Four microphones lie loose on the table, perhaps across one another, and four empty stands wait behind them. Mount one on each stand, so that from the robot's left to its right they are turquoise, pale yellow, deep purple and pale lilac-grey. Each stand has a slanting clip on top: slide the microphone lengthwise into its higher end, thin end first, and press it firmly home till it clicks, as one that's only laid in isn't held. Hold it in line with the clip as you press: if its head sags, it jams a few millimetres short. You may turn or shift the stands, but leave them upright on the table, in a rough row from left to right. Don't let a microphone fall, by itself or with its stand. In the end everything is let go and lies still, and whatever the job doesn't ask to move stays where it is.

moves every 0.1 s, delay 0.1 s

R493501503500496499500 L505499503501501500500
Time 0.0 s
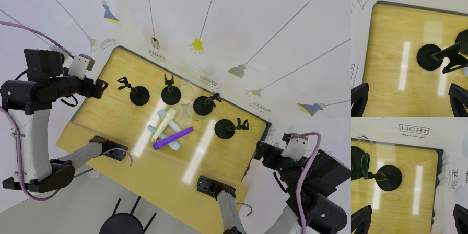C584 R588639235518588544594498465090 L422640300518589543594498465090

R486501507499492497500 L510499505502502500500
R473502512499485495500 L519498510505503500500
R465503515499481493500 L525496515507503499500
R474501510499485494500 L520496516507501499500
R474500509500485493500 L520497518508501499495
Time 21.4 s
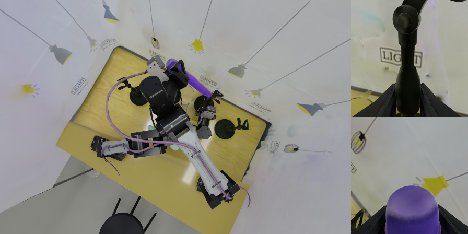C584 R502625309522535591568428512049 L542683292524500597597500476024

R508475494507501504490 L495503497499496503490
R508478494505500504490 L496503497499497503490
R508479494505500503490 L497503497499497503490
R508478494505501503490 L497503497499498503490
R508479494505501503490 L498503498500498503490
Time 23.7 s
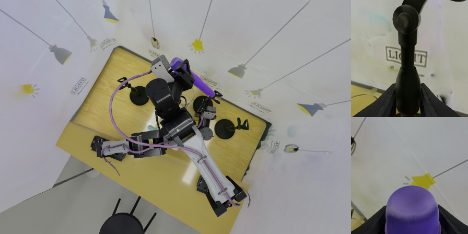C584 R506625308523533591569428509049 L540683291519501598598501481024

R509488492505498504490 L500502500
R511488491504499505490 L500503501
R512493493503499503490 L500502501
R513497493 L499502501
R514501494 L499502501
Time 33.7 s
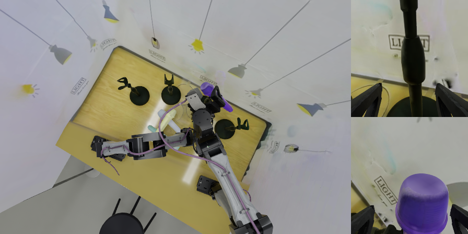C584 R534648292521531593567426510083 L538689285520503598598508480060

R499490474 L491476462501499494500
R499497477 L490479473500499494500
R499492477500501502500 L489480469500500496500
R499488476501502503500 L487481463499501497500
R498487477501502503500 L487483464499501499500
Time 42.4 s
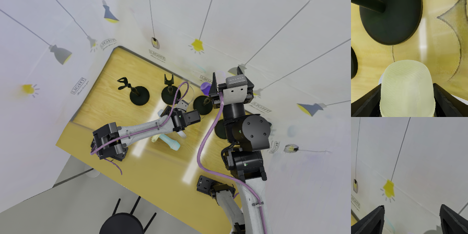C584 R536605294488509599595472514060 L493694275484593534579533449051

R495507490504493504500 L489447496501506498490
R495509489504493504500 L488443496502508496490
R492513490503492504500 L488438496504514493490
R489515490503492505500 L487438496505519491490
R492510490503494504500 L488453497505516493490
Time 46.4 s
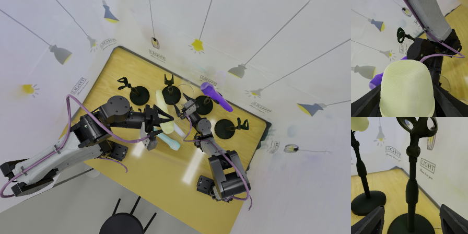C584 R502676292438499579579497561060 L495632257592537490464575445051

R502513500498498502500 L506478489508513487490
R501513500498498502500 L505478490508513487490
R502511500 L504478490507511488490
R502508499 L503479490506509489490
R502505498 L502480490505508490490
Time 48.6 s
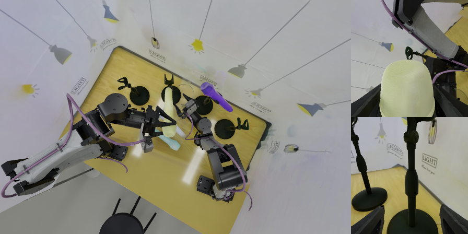C584 R503681293437499578578500563060 L497626254594527479467583456051

R479503525500499500500 L502503504
R478504523 L502505508
R481505519 L502506511
R484504517 L502507512
R486504515 L502506509
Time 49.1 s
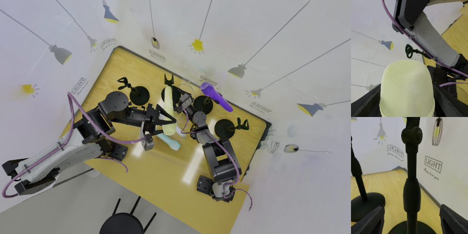C584 R496681300435498576576499565060 L497627256594527481467583456051

R489503513 L501504506
R491503511 L501503505
R491503510 L501503503
R491502510 L502504502
R490502510 L502503501
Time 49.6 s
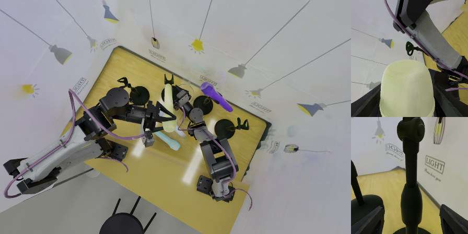C584 R493682304435498576576500565060 L497628258594527481467584456051

R490501510 L502503501
R492501507 L501503501
R494501505 L501503502
R496501504 L501503501
R496500504 L501503501
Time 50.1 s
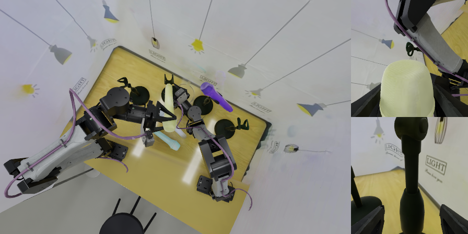C584 R492683306435499576576500565060 L498628259594527480467584457051

R496500504 L500503500
R496500502 L500503500
R497500501 L500503500
L500502500
hold
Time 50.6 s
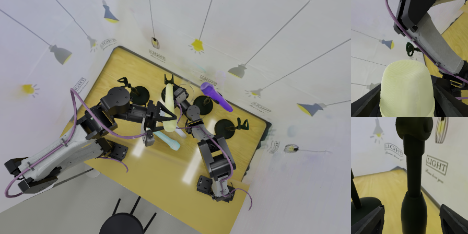C584 R491683307436499577577500564060 L498628259594526480467584457051

hold
hold
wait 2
R500500500501500500460
R500500500501500500460
R501500500500500500460
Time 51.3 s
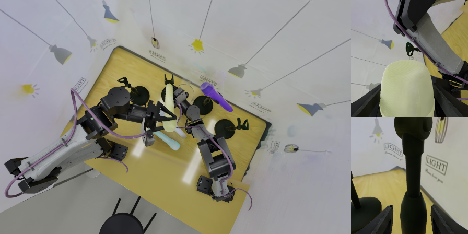C584 R491683307436499577577500564032 L498628259594526480467584457051

R500499499501500500476
R500499499501500500476
R500499499501499500476
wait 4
L501502503500499501490
L503504505500498501490
L502506509
L501506513
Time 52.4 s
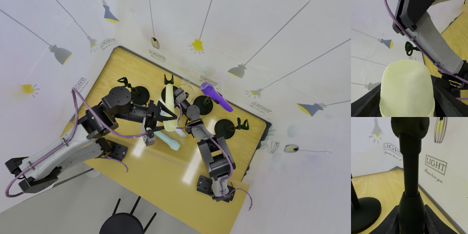C584 R491683307436499577577500564024 L498629259594527480466583456051

L500505513
L500503512
L500501508
L499500507502501498490
L499500508
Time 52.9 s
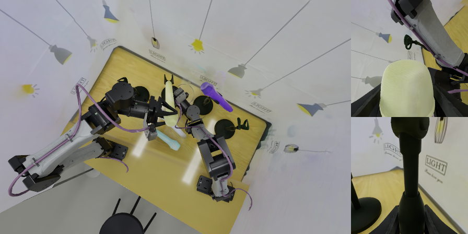C584 R491683307436499577577500564024 L499632264594529482466583455051

L499501508
L499502508
L499502507
L499502507
L499503507
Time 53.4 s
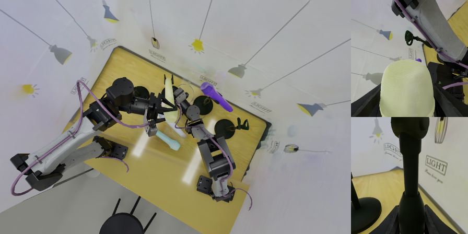C584 R491683307436499577577500564024 L498633267594528483467583455051

L499505508
L499507509
L499509513
L498511517
L498513521
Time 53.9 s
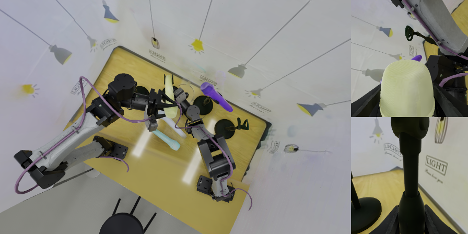C584 R491683307436499577577500564024 L498637273595528483468584456051

L497513523
L497512525
L497509526
L498506522498502501490
L498503517499503501490
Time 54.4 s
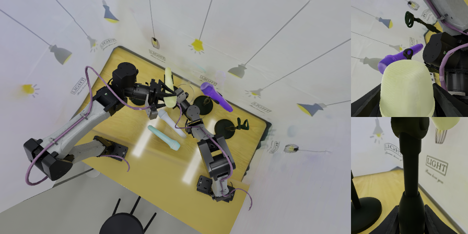C584 R490683307436499577577500564024 L498642284595528484468584457051

R500500500 L498502513499503500490
R499501499 L497502514500502500490
R496501497499498500490 L496504517501498501490
R494502495499497500490 L496507522502494503490
R491503492499495499490 L494511528502488504490
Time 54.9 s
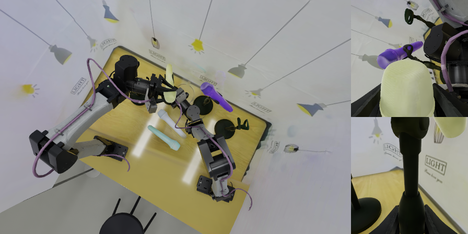C584 R491683307436499577577500564024 L497644287594527480467584457051

R488504489499494499490 L493515536503484504490
R486505486499492499490 L491518541502479502490
R484506484498491499490 L490521544501476500490
R483506484499491499490 L489522542500478506490
R484506484499491499490 L490523541500482512490
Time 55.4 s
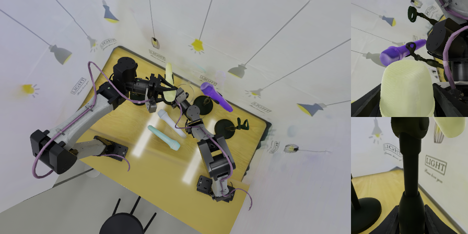C584 R491683307436499577577501564024 L497644289596523483472586458051

R484506484499491499490 L490526540499485518490
R484506484499491499490 L490528539500488522490
R483506484499491498490 L489530538501487520490
R482507483499490498490 L487532536501485518490
R486506487500492497490 L490523525501487510490
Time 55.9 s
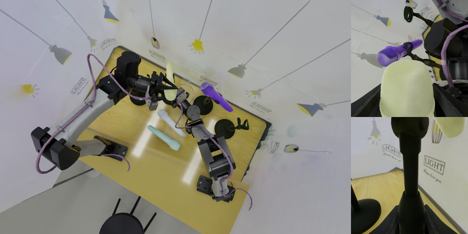C584 R491683307437499578578502563024 L498644289593529479464583458051

R490504491500494498490 L493516519500489505490
R491503492500496498490 L494511515500490502490
R494503494500497498490 L495507510500492501490
R496502496501498498490 L497504506499494501490
R497501498 L498502503498496501490
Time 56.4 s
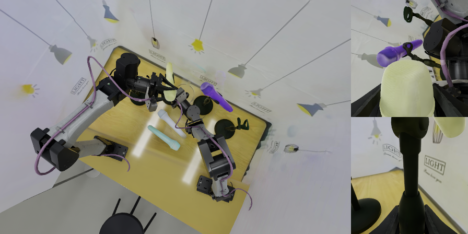C584 R491683307437499578578501563024 L498644289594528480466585458051

R498501499500499499490 L498500500498498501490
R499500500 L498498498498499501490
R500500501501500499490 L499497497498500500490
R500500500 L499499499499499501490
R499500500 L498501502
R498500499 L498502503
R499500500 L498502503
L498502503
L498502503
L498502503
L498502503
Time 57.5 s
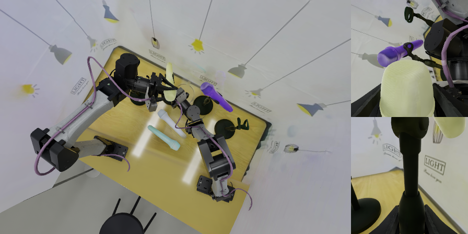C584 R491683307437499578578501563024 L498644289594527480467584458051

L498502503
L499502503
L499502503
L499502503
L500502503
L500502503
L500501503
L500501503
L500501502
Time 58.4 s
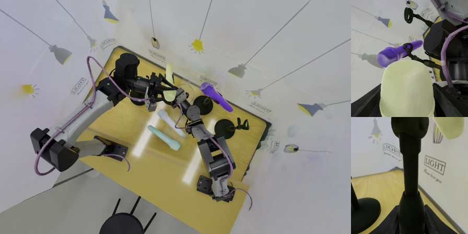C584 R491683307437499577578500563024 L497644289594527480467584458051

L500501502
L500501502
L500501502
L500501502
L500501502
L500501502
L500501502
L500501502
R499500500500499500536 L500501502500499500535
R499500500500499500536 L500501502500499500535
R499500500499499500529 L500500500500499500529
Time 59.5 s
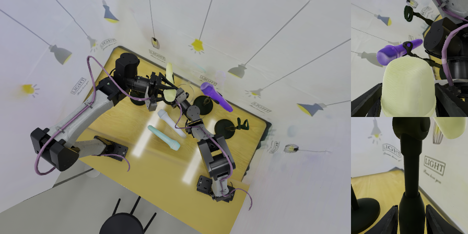C584 R491682307437498578578499563044 L497646291594529483467583456069

R500503500497500501500 L503493489500504498500
R500504500496500501500 L504491485500506497500
R501504501496500501500 L503490486500506497500
R501503501496500501500 L502491487500505497500
R505502495497500501500 L497490490501504497500
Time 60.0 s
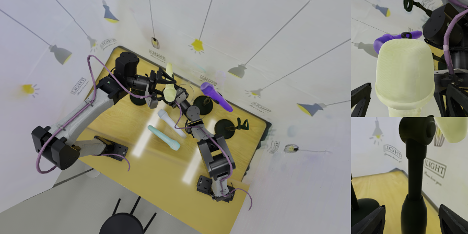C584 R491682307437497577577498563058 L497647293594530485466583455084

R510500489 L491490494501503498500
R519497478 L481489499
R526491470 L474491502
R532477468504501502500 L469490506
R534466469507501503500 L468488504
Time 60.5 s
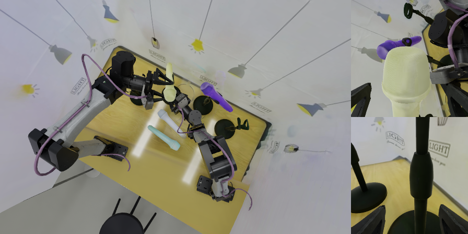C584 R496689298436506576577503564058 L491644292594528482467583455084

R533463468509501503500 L470487496500501500500
R530465466508500503500 L471488490499501501500
R524469471508500502500 L476490488
R519463472509500503500 L477496481496500504500
R516457472511501504500 L477503474494498507500
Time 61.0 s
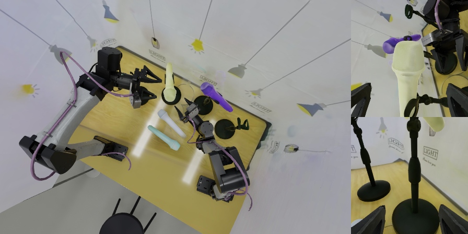C584 R506683287437503577577502563058 L483641291594529483466583455084

R515455471511501504500 L477507471492497509500
R509450477512502505500 L481519467490496513494
R504449482513502505500 L485533468487495516494
R501456487511502505500 L489538472487495517500
R498458489510503504500 L495542472486495518495
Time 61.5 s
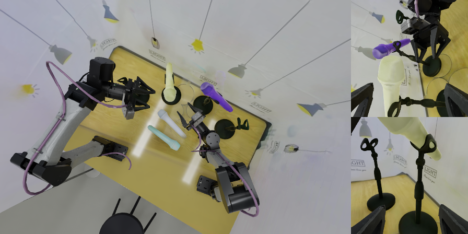C584 R508668278436491577577498564058 L476642280592536482460576449079

R495458490509503505500 L499542473486495518495
R496461492508504504500 L500540476487495517500
R496460496507505504500 L503540479488495517500
R495459499506505504500 L505540480489494517500
R495459501506505503500 L506539481490494516500
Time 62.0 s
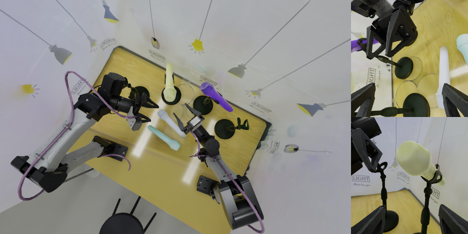C584 R504654275437480575577494564058 L478655268584550477448558438075

R495458504506506502500 L507539481490494516500
R495459506505506502500 L508538483491493516500
R495462508504507501500 L509538483492494516500
R495463512503507500500 L509539482492493516500
R495464516502508499500 L510541483491493517500
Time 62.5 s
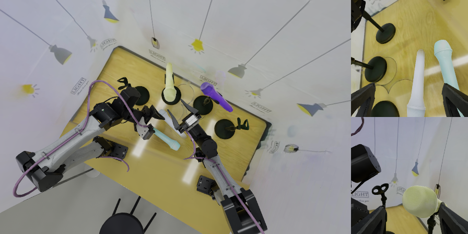C584 R498639277439472574578492562058 L481668257574561471440539431075

R495466519501508498500 L510543483491492517500
R495468521500508498500 L511543482491492517500
R496470522500508497500 L511541481492492516500
R497474522499508497500 L511538483493492515500
R499485517498508497500 L508530491495492512500
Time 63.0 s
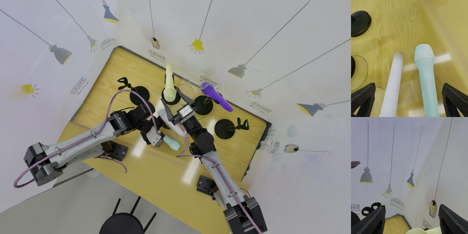C584 R494625284442470576581490557058 L486681246562570464436519425075

R499493516497507496500 L506526494497493510500
R499499516496506496500 L505523494497494509500
R499497516497506496500 L504523492498495508500
R500495513498505497500 L502523493498495508500
R501496510498505497500 L501520496499496507500
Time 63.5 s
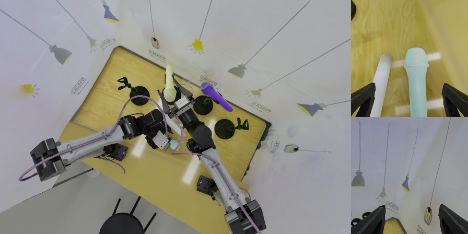C584 R492619290445472579583488554058 L489687240557574463438508422075

R501497509498505498500 L501518498499496506500
R501497509499504498500 L501517498499497506500
R500496508499504498500 L500517498499497506500
R501496508499504498500 L500517497500498506500
R502496507500504498500 L500516498500498505500
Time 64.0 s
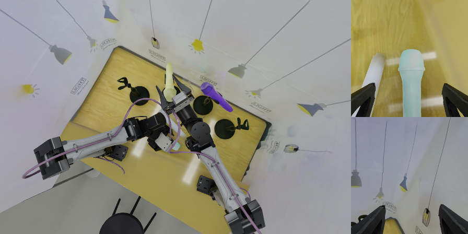C584 R491617292446475580584488553058 L491691238554575462440502420075

R502497505500504499500 L499513500501498504500
R502499504500503499500 L498511502501498503500
R503500503500503499500 L498510503501499503500
R503498503 L497511502501499503500
R503498502 L497511502502500503500
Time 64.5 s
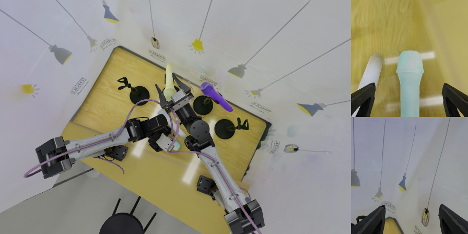C584 R491617293447475581584487552058 L491692237553576462441501419075

R503497502 L497509502
R503498502 L498506501
R502498501 L499503501
L499502500
hold
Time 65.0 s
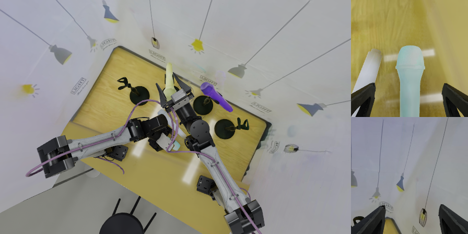C584 R492617294448475582586486550058 L491694238551578463442500419075

hold
hold
hold
L506512496499500499500
L511523492
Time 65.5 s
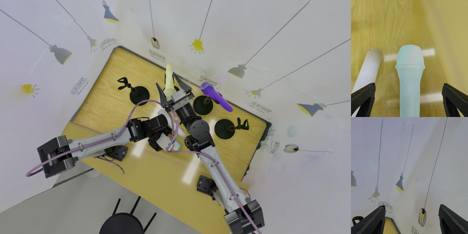C584 R492617294449475582586486550058 L491695237551577463441501419075

L511525492499500499500
L514520494
L518511497500498496500
L518509497500498496500
L515509498500498497500
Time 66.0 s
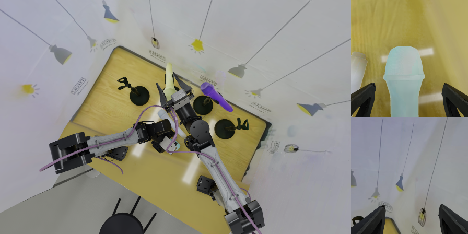C584 R492617294449475582586486550058 L494705233550578461439500421075

L511507499500497498500
L509505500499497499500
L508504499499497499500
L508505499
L508506498
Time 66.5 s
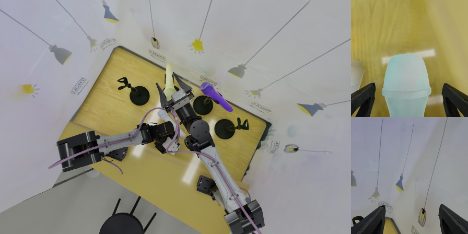C584 R492617294449475582586486550058 L497708232551577462439501421075

L507506498
L506503500
L504501501
L503499501
L502499501
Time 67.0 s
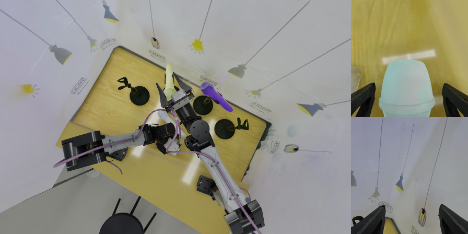C584 R492617294449475582586486550058 L498710232552577462439501420075

hold
hold
L501500501499499500460
L501500501500499500460
L501500500500499500460
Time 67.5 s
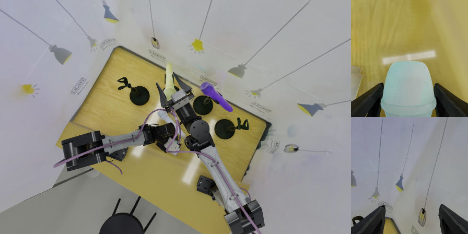C584 R492617294449475582586486550058 L498710232552577462440501420053

L501500500500500500460
L500500500500500500460
L500500500500500500460
R506503497 L500492500
R513507495499499500500 L500483500
R520512492498499500500 L500469500
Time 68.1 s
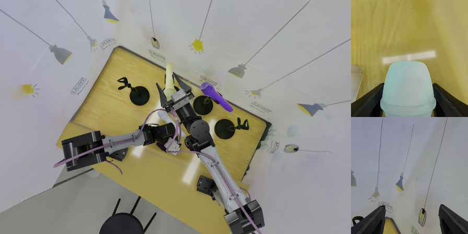C584 R492617294448475582586486550058 L498710232552577462441500419051

R525513489498499500500 L501454500
R523506490 L504453500
R523505488500498501500 L500451503
R523509486499497501500 L493454504499499500490
R525513485499498501500 L489456506499498500490
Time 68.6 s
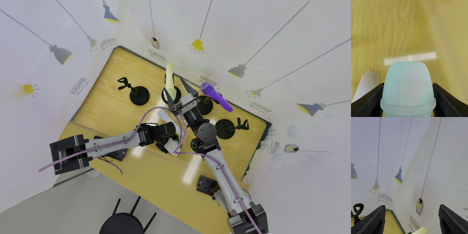C584 R499622291447479582585487551058 L499697232553576463441501419051

R522515484499498501500 L488452511499496497490
R519515484499497501500 L486451516498494496490
R518517483499497501500 L485449518497494495490
R514510487 L489460511497496496490
R511511487 L489460511497497495490
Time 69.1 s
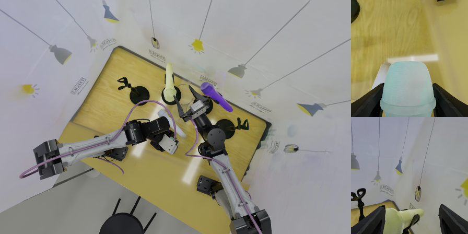C584 R506630286446483582584489553058 L495683237557575467447503415051

R509512487500498501500 L487458512497496495490
R512519485 L485451518497494493490
R511512489 L490456512498496492490
R509513490500500501500 L489457511498496492490
R507514490500499501500 L487458511497496493490
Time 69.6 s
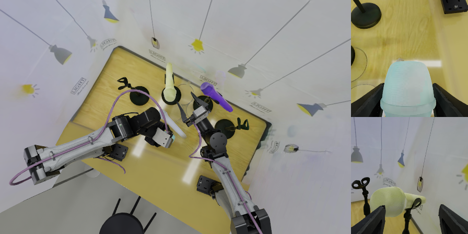C584 R508637283444485582583490555058 L491672244564571471455504411051

R507521489 L484452517497493492490
R506515492 L489457512499496492490
R503517495499500501500 L489456511499496491490
R500522498498499501500 L488457512498495491490
R498532499496499500500 L486451519498493490490
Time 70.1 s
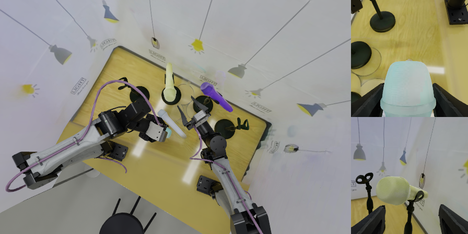C584 R509641280443485581582490556058 L488661251570567476464504407051

R499529499496499500500 L490458512499495491490
R493527499496499500500 L493457512498496491490
R486524499 L493458514497495491490
R480529500497498500500 L493452522497492490490
R488525500497500500500 L496462515498495492490
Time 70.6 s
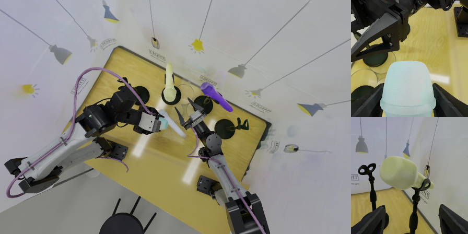C584 R505650280441488580580492559058 L485649260578560483475506403051

R487522502497501500500 L499465515498495492490
R483520503498502501500 L500467519497495492490
R475526504497501500500 L501461528497492491490
R483520505 L501466520498495492490
R482514507499502501500 L503466520498495491490
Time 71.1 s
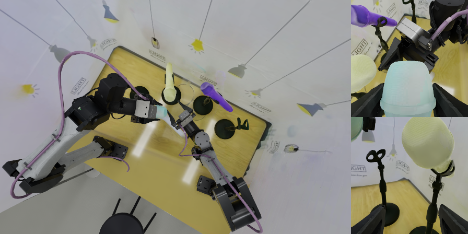C584 R495661280437494578578494562058 L485638270584554491485505401051

R478512508500503502500 L505466523498495490490
R468517509500501501500 L507461532499493489490
R478516506 L506466524501495490490
R481516509498503501500 L507466524502495490490
R478514511499503501500 L507466527502495490490
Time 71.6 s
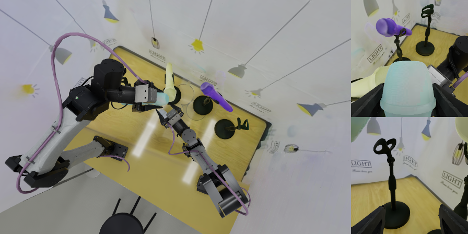C584 R483667281436496577577495564058 L488632279587549496495502400051

R469518513498502502500 L508462536502493488490
R477518508 L505467527503495490490
R480519510497502501500 L504469527503495490490
R479517513497503501500 L504469529503495489490
R473519515497503501500 L504468535503495489490
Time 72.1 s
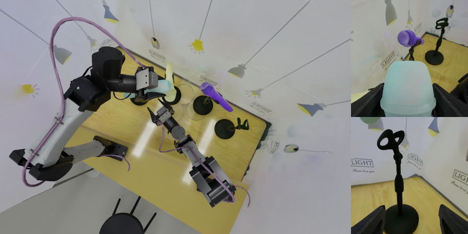C584 R472671285435496576576496564058 L490627290590543503503500400051

R477522511496502500500 L502471530503496490490
R483524509495502499500 L501473525504497491490
R489522510495502499500 L499474521504498491490
R490520510496502499500 L498475519505498492490
R490519508496502499500 L497476518505498492490
